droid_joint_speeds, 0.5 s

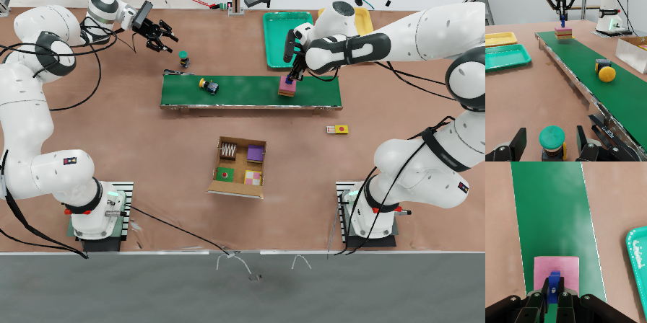R joints -37 12 66 -135 1 149 -54, 461 -227 175, 3 27 -96, 99 -16 -2, 12. L joints 15 64 -27 -65 -36 100 122, 665 271 121, -32 -84 -44, -94 35 0, 61. Camera -224 -12 1124, 33 -2 -95, -1 -100 1

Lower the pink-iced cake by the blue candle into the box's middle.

[0.39, 0.11, -0.15, 0.16, -0.36, -0.02, 0.67, 1.00, 0.00, 0.00, 0.00, 0.00, 0.00, 0.00, 0.00, 0.31]
